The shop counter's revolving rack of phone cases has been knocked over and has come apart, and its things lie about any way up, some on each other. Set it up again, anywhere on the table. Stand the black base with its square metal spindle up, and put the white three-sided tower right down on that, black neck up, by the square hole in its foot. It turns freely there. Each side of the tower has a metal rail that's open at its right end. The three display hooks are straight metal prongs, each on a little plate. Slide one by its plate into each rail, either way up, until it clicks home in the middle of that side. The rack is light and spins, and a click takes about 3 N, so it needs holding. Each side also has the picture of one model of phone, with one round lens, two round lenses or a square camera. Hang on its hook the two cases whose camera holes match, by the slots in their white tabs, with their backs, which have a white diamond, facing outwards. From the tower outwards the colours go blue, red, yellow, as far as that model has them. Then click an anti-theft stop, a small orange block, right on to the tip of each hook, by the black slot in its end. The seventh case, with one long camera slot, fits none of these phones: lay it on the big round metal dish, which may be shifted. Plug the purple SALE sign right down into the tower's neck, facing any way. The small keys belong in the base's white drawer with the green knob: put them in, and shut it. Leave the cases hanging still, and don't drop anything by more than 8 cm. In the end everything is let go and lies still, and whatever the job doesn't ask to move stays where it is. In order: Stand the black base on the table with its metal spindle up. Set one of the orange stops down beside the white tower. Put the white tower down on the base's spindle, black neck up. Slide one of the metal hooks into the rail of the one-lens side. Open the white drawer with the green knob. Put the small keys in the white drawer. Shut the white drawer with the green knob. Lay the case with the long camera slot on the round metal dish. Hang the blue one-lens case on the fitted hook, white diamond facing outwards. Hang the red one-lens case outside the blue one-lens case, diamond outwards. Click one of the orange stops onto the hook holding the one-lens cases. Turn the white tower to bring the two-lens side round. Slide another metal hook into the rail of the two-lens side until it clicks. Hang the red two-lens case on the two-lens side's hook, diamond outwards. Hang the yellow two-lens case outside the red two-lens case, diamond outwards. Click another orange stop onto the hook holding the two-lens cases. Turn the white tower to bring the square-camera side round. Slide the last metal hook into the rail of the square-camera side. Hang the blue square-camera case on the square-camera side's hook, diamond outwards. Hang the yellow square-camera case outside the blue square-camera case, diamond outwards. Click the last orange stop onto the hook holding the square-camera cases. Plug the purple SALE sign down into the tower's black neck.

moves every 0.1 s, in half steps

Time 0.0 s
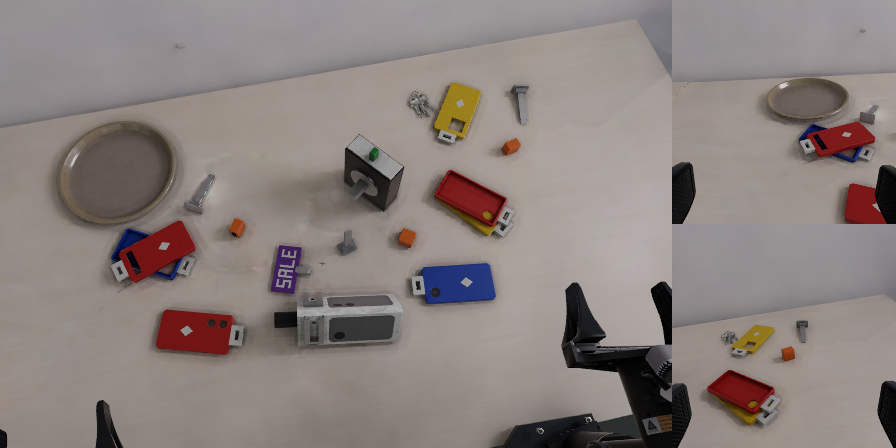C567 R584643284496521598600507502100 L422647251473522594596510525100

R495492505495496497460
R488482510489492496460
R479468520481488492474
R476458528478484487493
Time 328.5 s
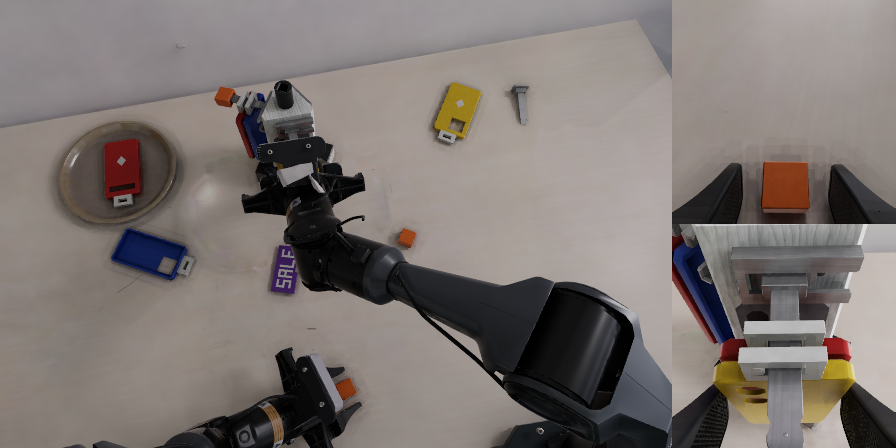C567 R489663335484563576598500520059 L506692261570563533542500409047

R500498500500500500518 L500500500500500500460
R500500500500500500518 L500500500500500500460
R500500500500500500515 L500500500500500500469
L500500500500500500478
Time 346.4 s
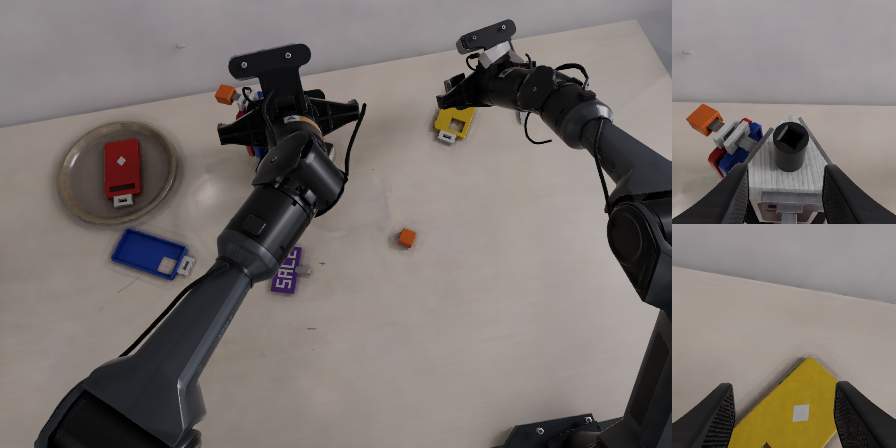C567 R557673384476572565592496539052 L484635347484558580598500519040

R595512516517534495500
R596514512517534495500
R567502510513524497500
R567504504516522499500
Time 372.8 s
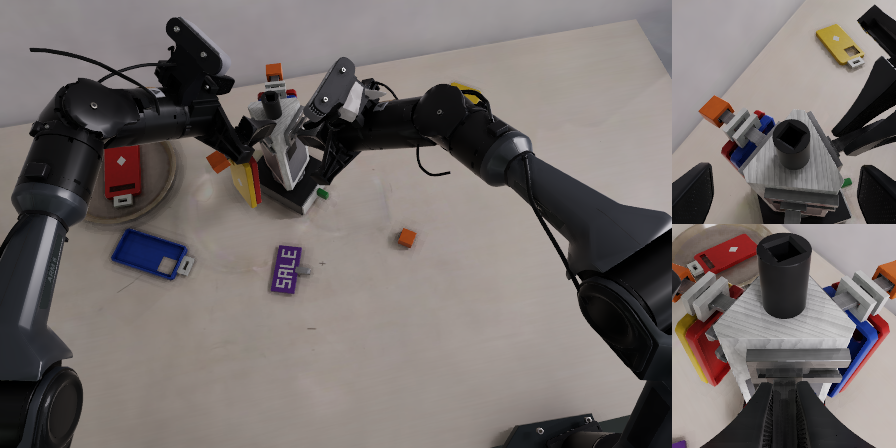C567 R492651344429563532542501591011 L474637345556564552564506424080

R520504523502508498490 L478528420484510527500
R518504522502508498490 L476538419483512531500
R515504517502506498490 L481536427484510529500
R512504513 L478540428483512531500
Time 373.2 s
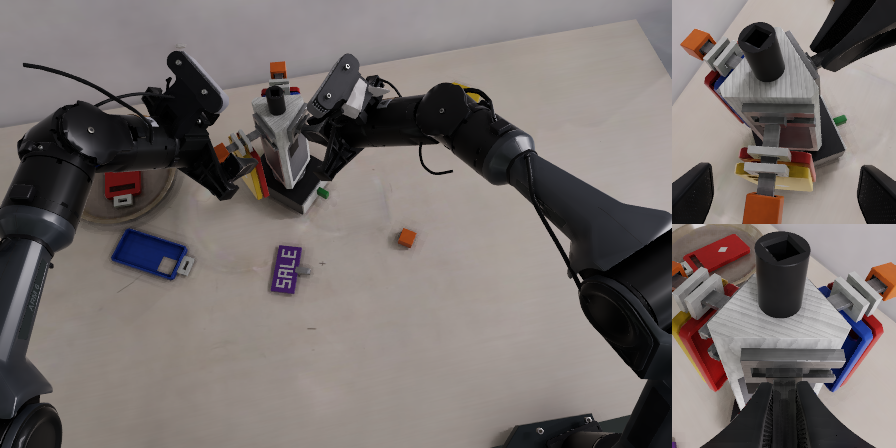C567 R494651346430563534544500590011 L468642336547574547561511421080

R507504508 L477542426483514533500
R505504505 L483536433484512527500
R505504503 L477540432484512529500
R504504503 L471544431483512533500
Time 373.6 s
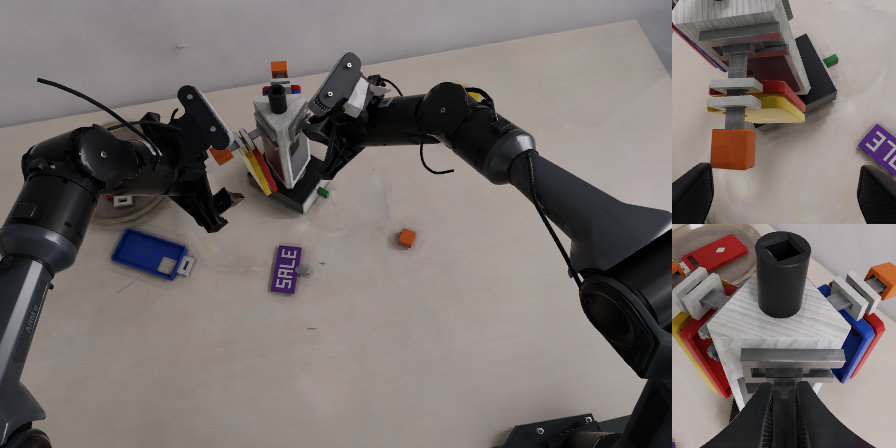C567 R494651347431563535545500589011 L463650326534585540553518417080

R504504503 L476534440484510527500
L471536443483512531500
L464540439482514535500
L472530447484510527500
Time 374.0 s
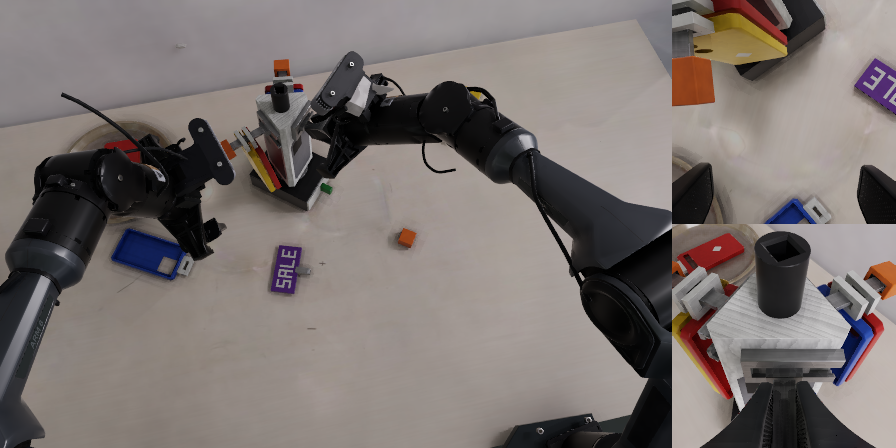C567 R495651347431563535545499589011 L457657320520592533543522412080

R496502497 L466532446483512531500
R496502497 L460536445482514535500
R496502497 L451542443481516543500
R496502497 L446544444480518545500
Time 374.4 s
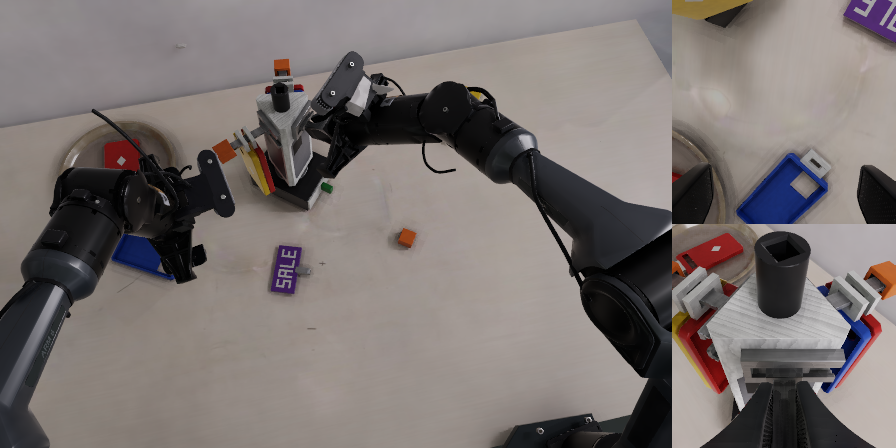C567 R495651347431563536545499589011 L449664313503596526530524408080

R496502497 L443540451480518545500
R496502497 L441536457480518545500
R496502497 L442534465480518545500
R496502497 L443536470480518547500
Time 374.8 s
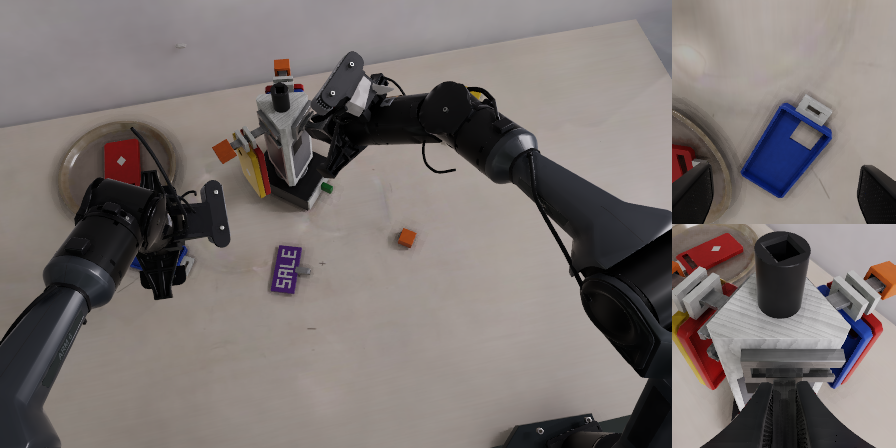C567 R495651347431563536545499589011 L441669310483596522512524404080

L444536476480520547500
L445534480480520547500
L447532489480520547500
L448532495482520545500
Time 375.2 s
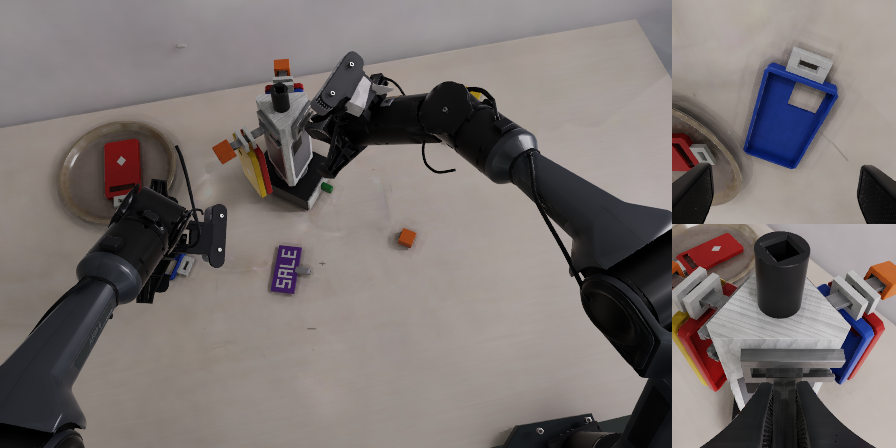C567 R495651347431563536545499589011 L433675310464591519492517402080

L453528502483520543500
L458524504486516540500
L469518504487512534500
L474510505490510527500
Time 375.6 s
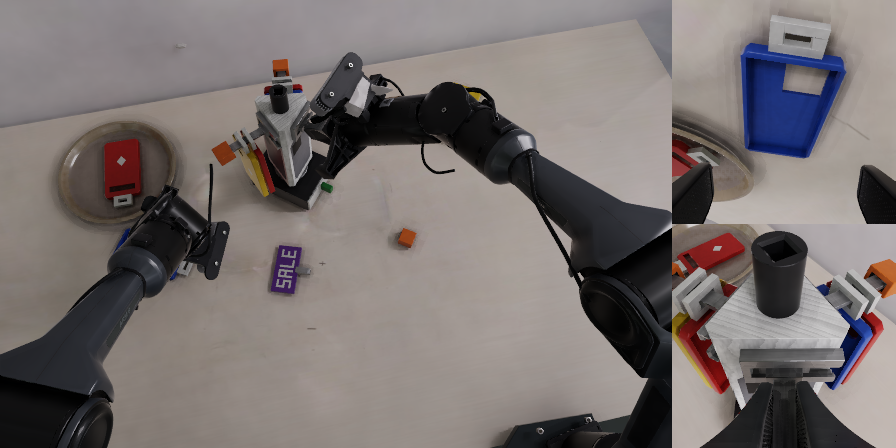C567 R495651347431563535545499589011 L427681312450585519476508403080

L479504504493506523500
L481502502494504519500
L483502503494502519500
L485500503494502517500
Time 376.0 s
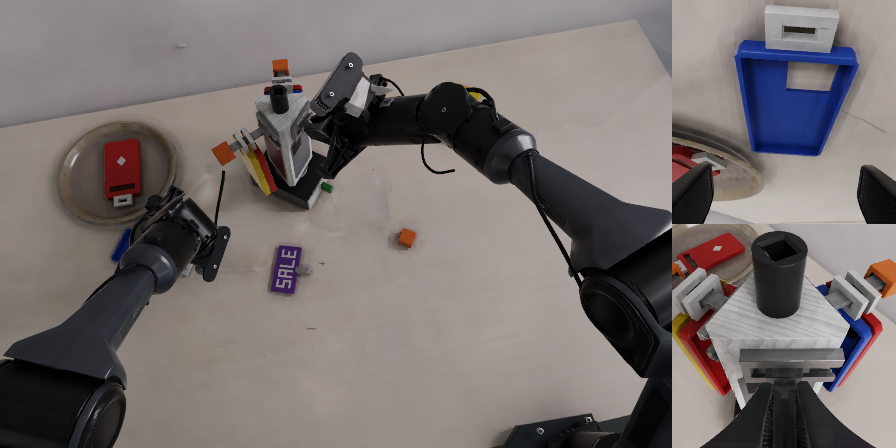C567 R495651347431563535545499589011 L425683315445581520470503405080

L485500501494502517500
L484498497494500517500
L487494493495498513500
L489490492498496510500
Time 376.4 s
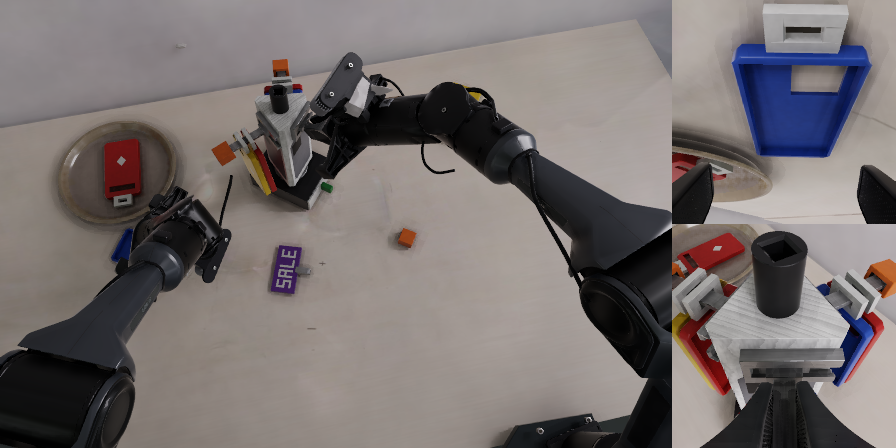C567 R495651347431563535545499589011 L425685316442579521466501406080

L490488490498494508500
L492488490498494508500
L492488490498494508500
L492490490498494508500
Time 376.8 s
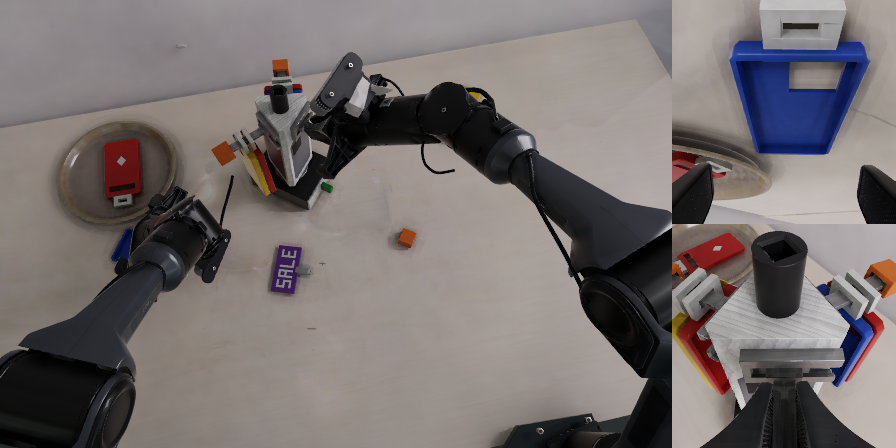C567 R495651347431563535545499589011 L424684316441578521466500406080

L492492490499494506500
L495494493499494504500
L496496497
hold
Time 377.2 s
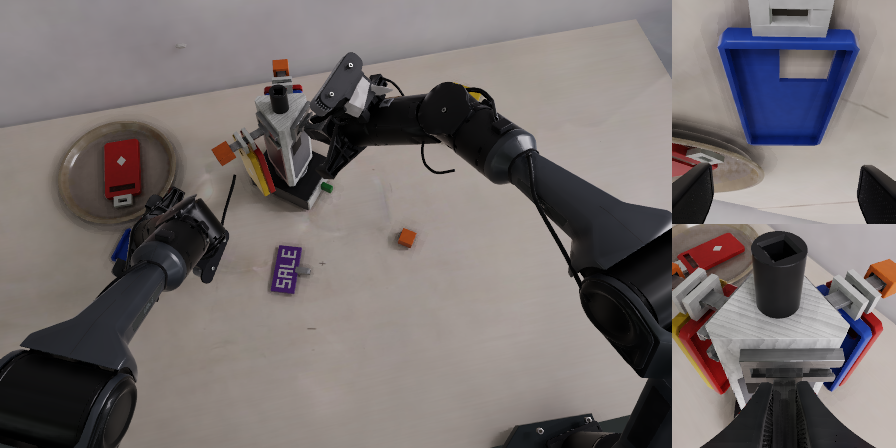C567 R495651347431563535545499589011 L423683315439577519469498405080

hold
hold
hold
hold
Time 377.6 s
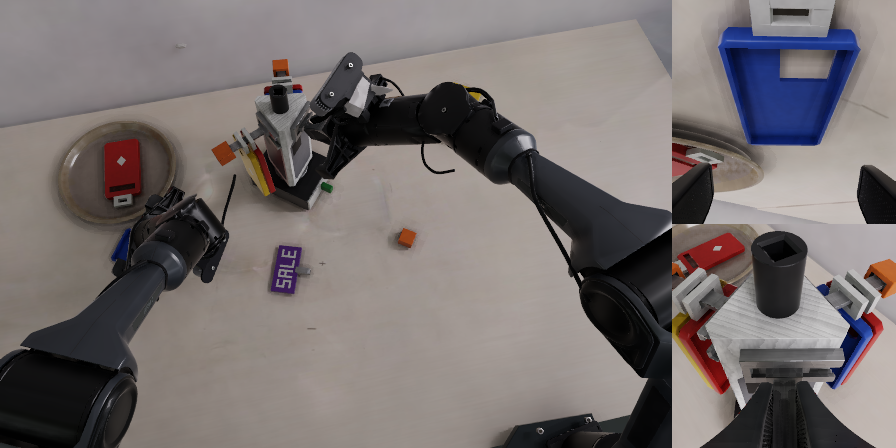C567 R495651347431563535545499589011 L423683315439577519469498405080

hold
hold
hold
hold
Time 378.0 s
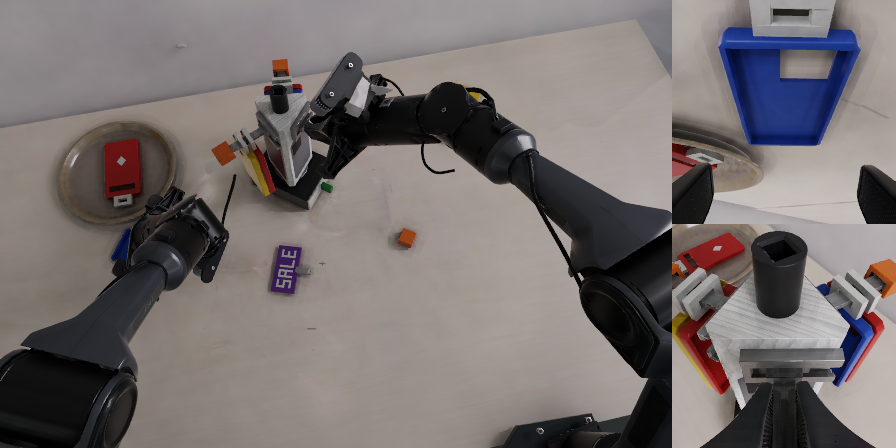C567 R495651347431563535545499589011 L423683315439577519469498405080

hold
hold
hold
hold
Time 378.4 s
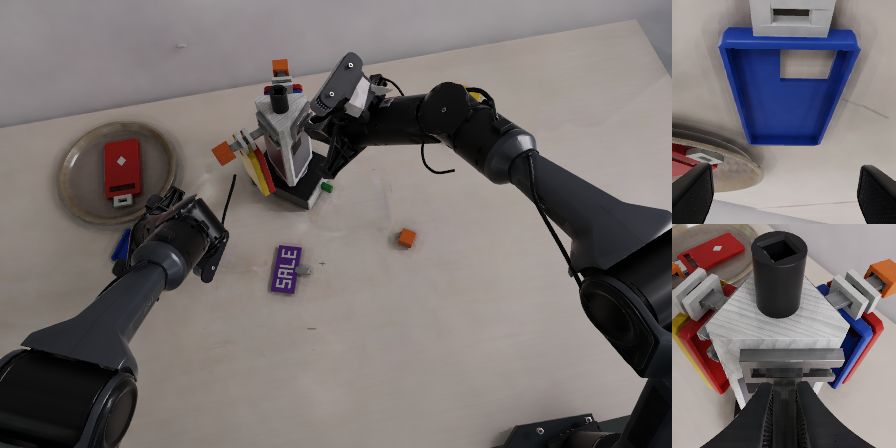C567 R495651347431563535545499589011 L423683315439577519469498405080

hold
hold
hold
hold
